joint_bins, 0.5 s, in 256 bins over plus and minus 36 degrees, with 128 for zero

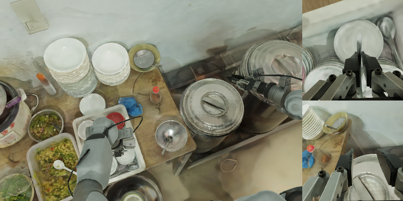R joints -148 9 118 118 117 -27 11, 530 -345 228, 81 31 -50, 12 -92 -37, 36. L joints 105 63 -51 -95 -57 2 53, 465 212 85, -3 -8 -100, -95 30 0, 6. Camera 162 212 1280, 36 -17 -92, -42 -91 0

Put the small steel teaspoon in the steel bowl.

128 128 128 128 128 128 128 95 124 126 127 128 124 128 131 0
